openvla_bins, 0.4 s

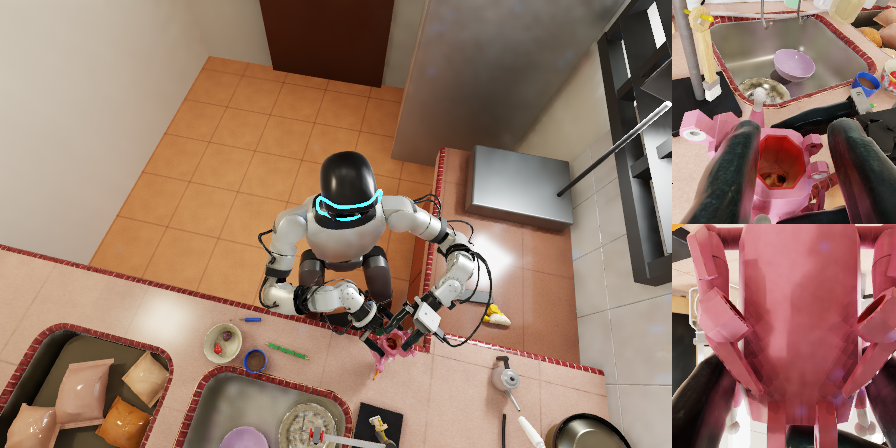R 135 292 835, 68 70 23, 64 -71 30, 62. L 145 268 780, -68 73 9, -72 -69 12, 37. Camera 1127, 0 -43 -90

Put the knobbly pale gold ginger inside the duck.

128 128 128 128 128 128 71 142 110 124 128 121 124 133
